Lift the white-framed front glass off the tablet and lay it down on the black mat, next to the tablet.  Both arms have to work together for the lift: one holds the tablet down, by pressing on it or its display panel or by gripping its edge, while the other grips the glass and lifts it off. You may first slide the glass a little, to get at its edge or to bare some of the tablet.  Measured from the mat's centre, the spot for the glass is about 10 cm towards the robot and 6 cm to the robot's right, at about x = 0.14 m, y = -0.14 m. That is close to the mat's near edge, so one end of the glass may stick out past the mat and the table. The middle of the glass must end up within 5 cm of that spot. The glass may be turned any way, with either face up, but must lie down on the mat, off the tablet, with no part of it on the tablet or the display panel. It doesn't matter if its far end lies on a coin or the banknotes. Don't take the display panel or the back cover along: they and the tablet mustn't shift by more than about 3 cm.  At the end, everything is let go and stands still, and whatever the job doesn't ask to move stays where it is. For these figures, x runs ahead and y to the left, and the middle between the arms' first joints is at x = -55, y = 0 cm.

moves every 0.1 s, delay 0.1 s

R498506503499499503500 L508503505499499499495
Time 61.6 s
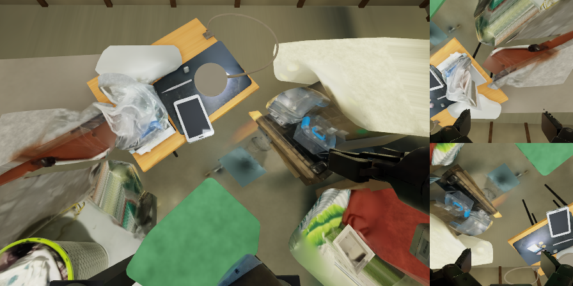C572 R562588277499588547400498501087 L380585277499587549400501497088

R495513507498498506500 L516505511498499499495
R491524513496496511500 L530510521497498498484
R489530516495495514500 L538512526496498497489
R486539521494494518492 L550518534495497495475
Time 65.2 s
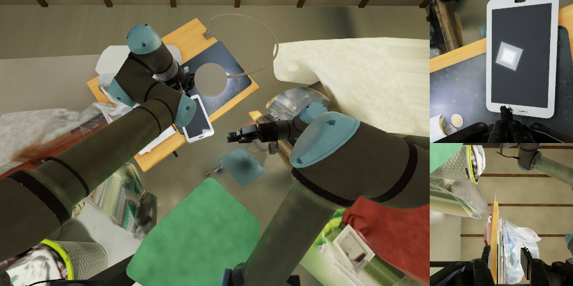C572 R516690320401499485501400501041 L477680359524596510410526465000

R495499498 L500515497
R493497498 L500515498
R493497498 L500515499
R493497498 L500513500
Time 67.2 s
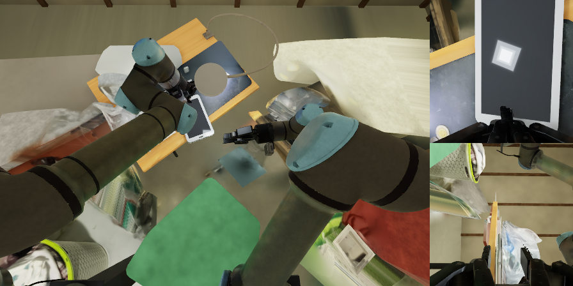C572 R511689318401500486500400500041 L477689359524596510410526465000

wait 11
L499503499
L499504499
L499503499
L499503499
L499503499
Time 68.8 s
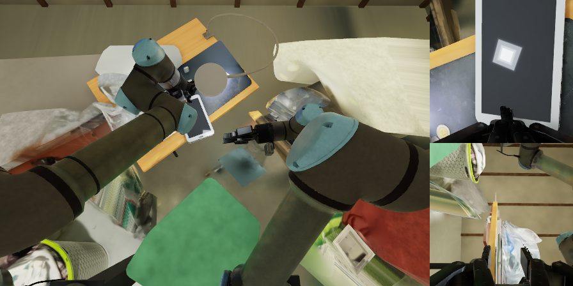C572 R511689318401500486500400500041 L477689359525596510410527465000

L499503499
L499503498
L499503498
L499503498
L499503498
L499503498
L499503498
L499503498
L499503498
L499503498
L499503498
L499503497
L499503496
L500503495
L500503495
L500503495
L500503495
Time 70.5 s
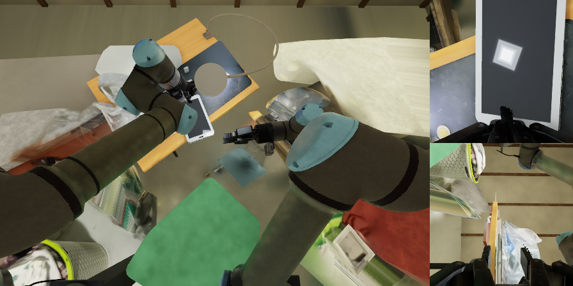C572 R511689318401500486500400500041 L478689358525596511410527465000

L500503495
L500503495
L500503495
L500503494
L499503495
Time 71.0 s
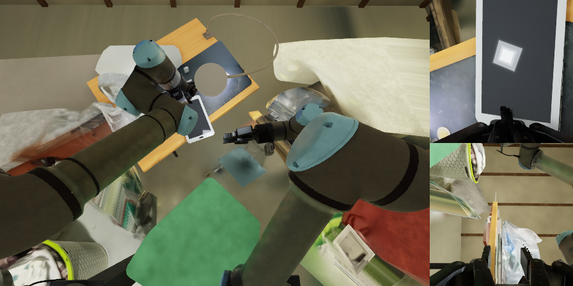C572 R511689318401500486500400500041 L478689358525596511410527465000

L499503495
L499503495
L499503495
L499503495
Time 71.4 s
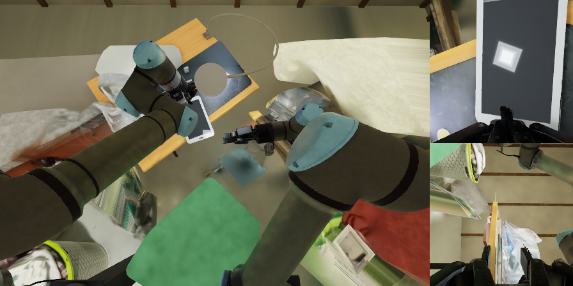C572 R511689318401500486500400500041 L478689357525596511410527465000

L500500500500500500500
hold
L498500505
L498500505
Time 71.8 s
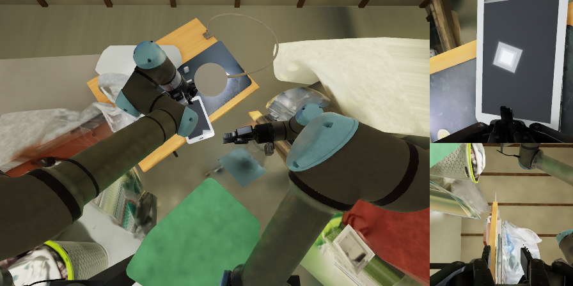C572 R511689318401500486500400500041 L478689357525596511410527465000

L498500504
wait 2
L499498500
L499496500
L499495500
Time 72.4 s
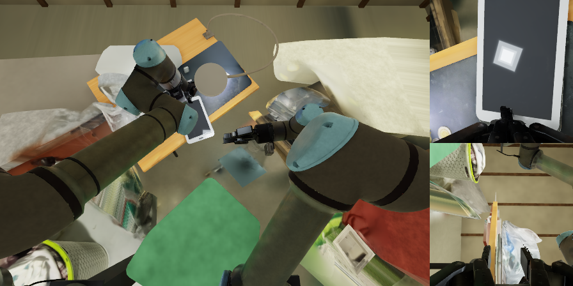C572 R511689318401500486500400500041 L478689358525596510410527465000

L499493500
L500493501
L500493501
L501495501
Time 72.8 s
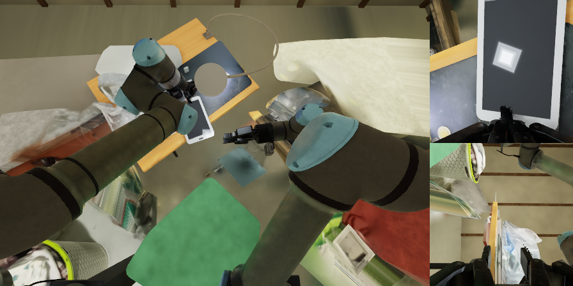C572 R511689318401500486500400500041 L478688358524596510410526465000

L500496501
L500496501
L501496501
L501497501
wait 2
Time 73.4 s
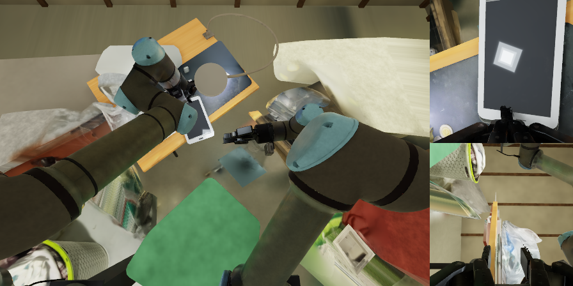C572 R511689318401500486500400500041 L478687358525596510410527465000

hold
L500501496
L500503492499500501500
L500506493
L500507496
L500507499
L499507499
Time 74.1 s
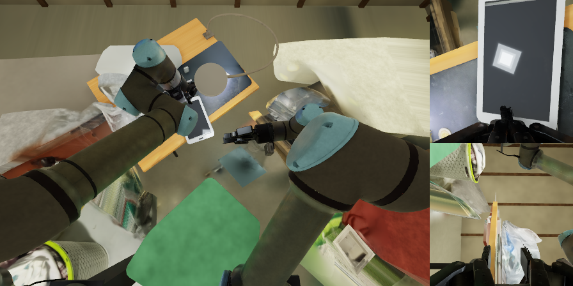C572 R511689318401500486500400500041 L478688357524597510410526465000

L500506498
L501504497
L501504495
L502503494
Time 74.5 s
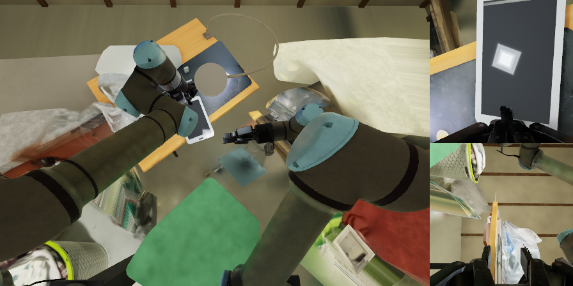C572 R511689318401500486500400500041 L478689356524597510410526465000

L502502493
L502502492
L502502492
L502502492
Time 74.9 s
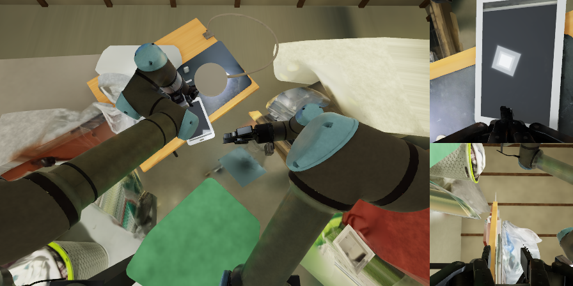C572 R511689318401500486500400500041 L479689354524597510410526465000

L502502493
L502502492
L502502492
L503502492
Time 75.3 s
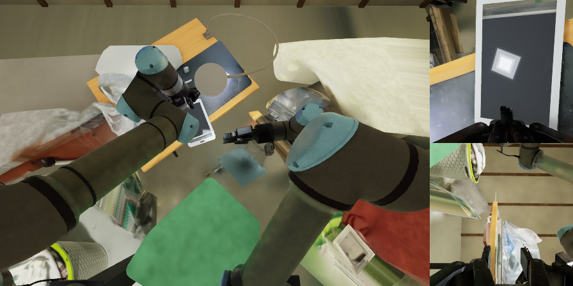C572 R511689318401500486500400500041 L480689352524597510410526465000

L502502493
L502502492
R498500499 L501499494
R495501499 L501495497
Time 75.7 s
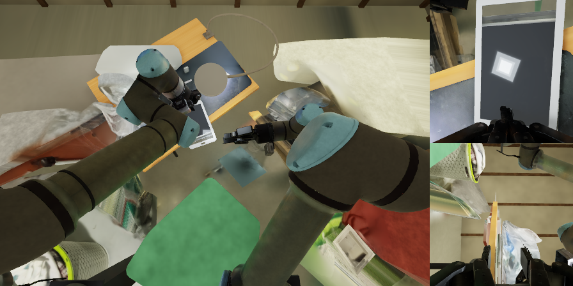C572 R511689318401500486500400500041 L481689349524597510410526465000

R491500498 L497493506
R489500498 L495493514
R486500497499501500493 L491497523
R484500497500501500493 L489503525
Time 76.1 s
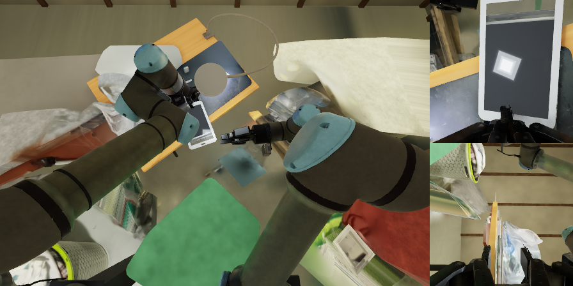C572 R508689318401500486500400500041 L479686353524597510410526465000

R483500497500501500492 L491507520
R483500497 L494510513
R485500498 L497511504
R486500498 L498510502
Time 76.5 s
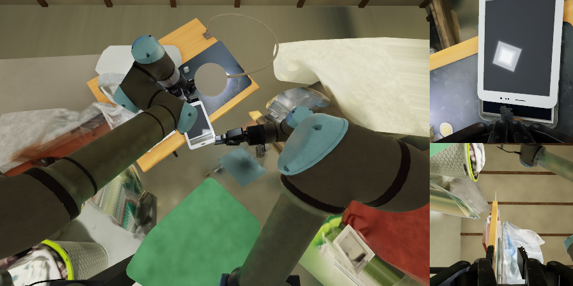C572 R502689317401500487500400500033 L477687359524597510410526465000

R490500499 L499509499
R492500498 L499509499
R496499499 L499507499
R498499499 L499506499
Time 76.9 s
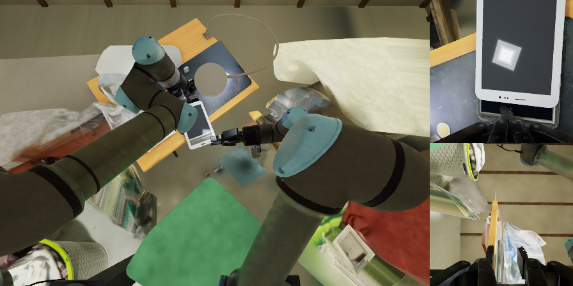C572 R499689316401500487500400500033 L477689360524597510410526465000

L499505499
L499504499
L500503499
hold
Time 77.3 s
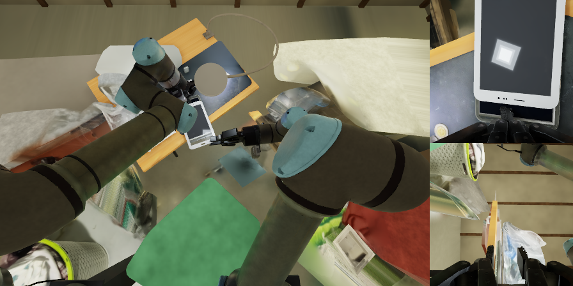C572 R499689316401500487500400500033 L477689359524597510410526465000

hold
hold
R500500500500500500467
R500500500500500500467
R500500500500500500469
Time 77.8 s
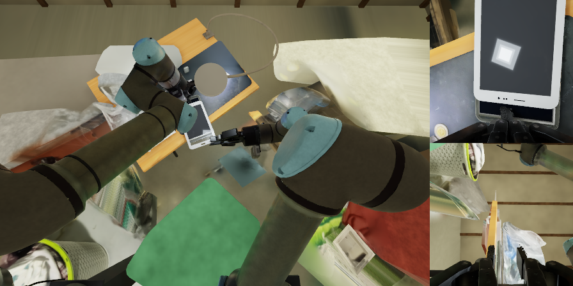C572 R499689316401500487500400500023 L477690359524597510410526465000

R500500500500500500485
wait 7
R500499500
R500497500
R500492500
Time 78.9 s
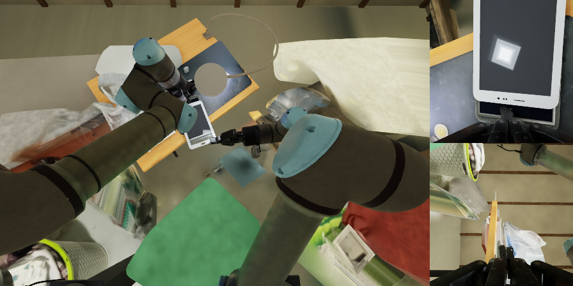C572 R499688316401500487500400500003 L477690359524597510410526465000

R500489499
R500487499
R500488499
R501492499
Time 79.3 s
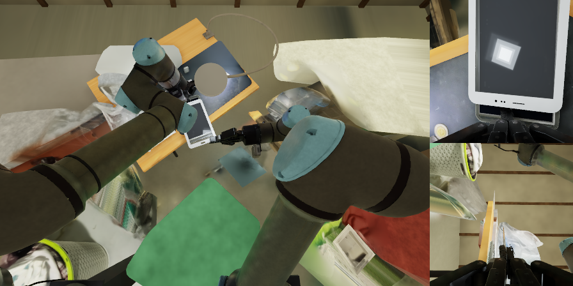C572 R499685316401500487500400500003 L477690359524597510410526465000

R501497499
hold
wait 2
R506500503
R512499505
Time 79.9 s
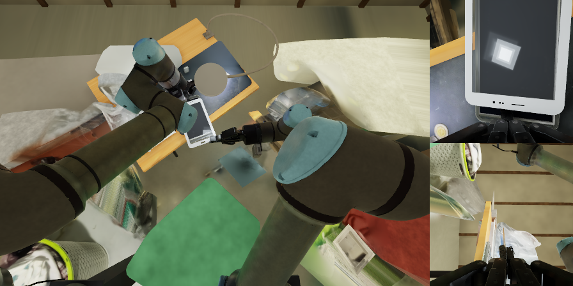C572 R499683316401500487500400500003 L477690359524597510410526465000

R520499508
R525500509
R532501512
R536500514
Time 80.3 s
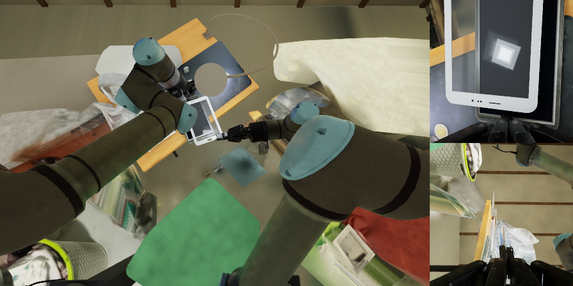C572 R506683318401500487500400500003 L477690359524597510410526465000

R542501518
R545501522
R538502530
R528502537
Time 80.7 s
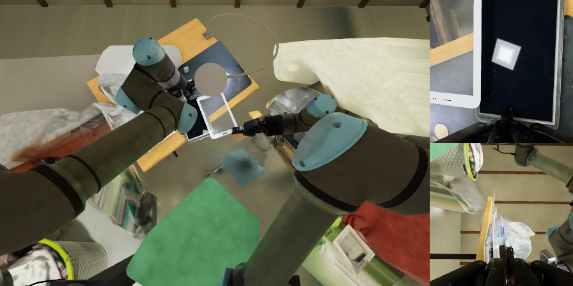C572 R521683325401500487500400500003 L477690359524597510410526465000

R511507538 L499493499
R501511536 L499485499
R494517524 L496471498
R495520516 L495461499
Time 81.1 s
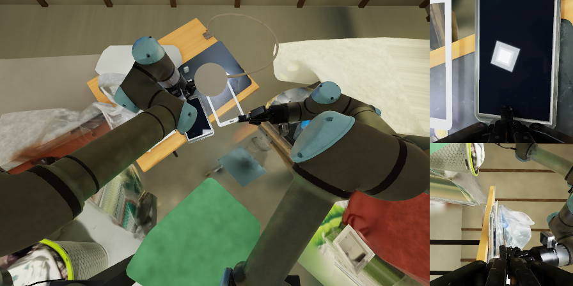C572 R526685338401500487500400500003 L476687359523597509410525465000

R497519506 L493462499
R498516504 L494470499
R499509501 L496483499
R499505500 L499490500
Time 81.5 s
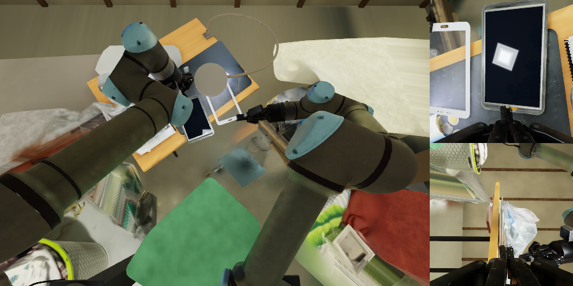C572 R525691341401500487500400500003 L474677358524597509410525465000

L500496500
L500497501
L500497501
L500497501
L501497500
L501497500
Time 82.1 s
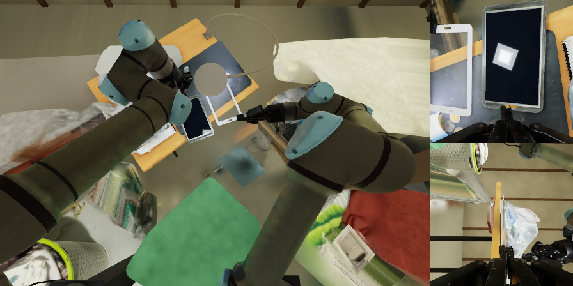C572 R525691341401500487500400500003 L474675358524597510410526465000

hold
hold
hold
hold
R500500500500500500514
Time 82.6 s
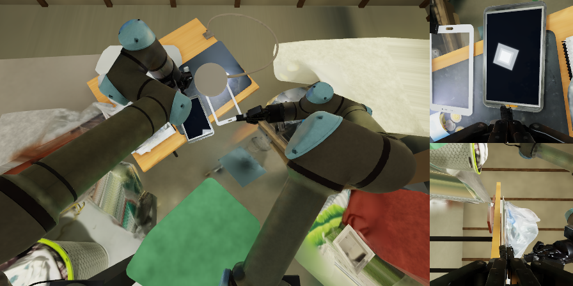C572 R525691341401500487500400500003 L474675358524597510410526465000

R500501500500500500509
R500501500500500500523
R500500500500500500511
R500500500500500500512
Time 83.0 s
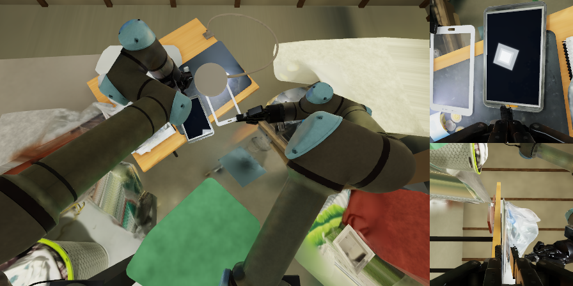C572 R525692341401500487500400500020 L474675358524597510410526465000

R500500500
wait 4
R500500500
hold
R508499499
R516499497
R530498495500500500510
R538498494500500500510
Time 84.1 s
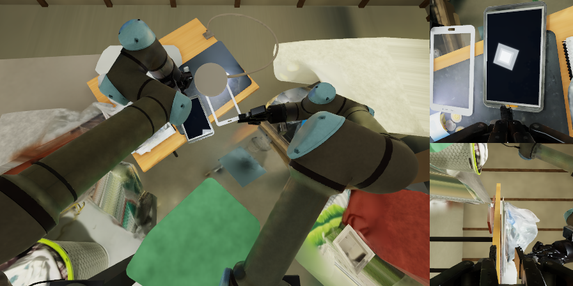C572 R529691340401500487500400500027 L474675358524597510410526465000

R537498494500500500513
R531499495
R517500497
R508500499
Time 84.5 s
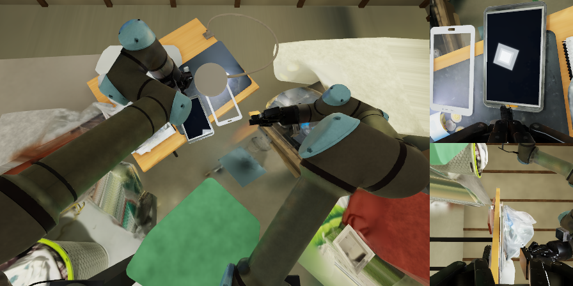C572 R539691338401500487500400500040 L474675358524597510410526465000

hold
hold
hold
hold
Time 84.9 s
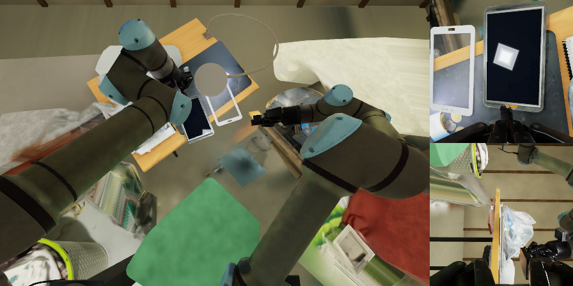C572 R540691338401500487500400500040 L474675358524597510410526465000

hold
hold
hold
hold
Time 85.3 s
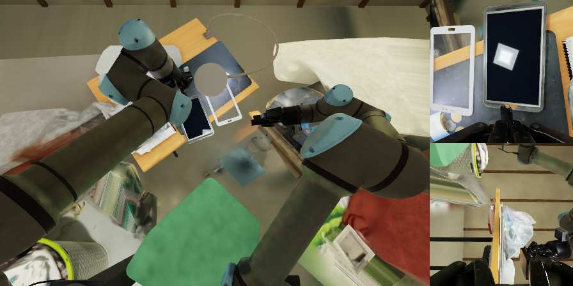C572 R540691338401500487500400500040 L474675358524597510410526465000

hold
hold
hold
hold
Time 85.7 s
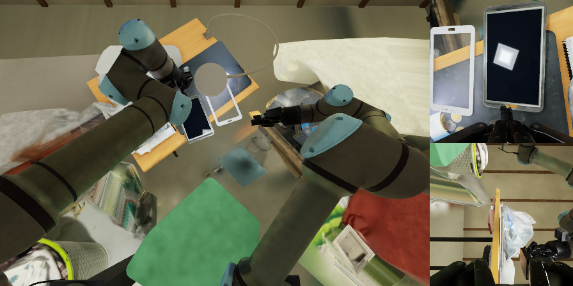C572 R540691338401500487500400500040 L474675358524597510410526465000

done
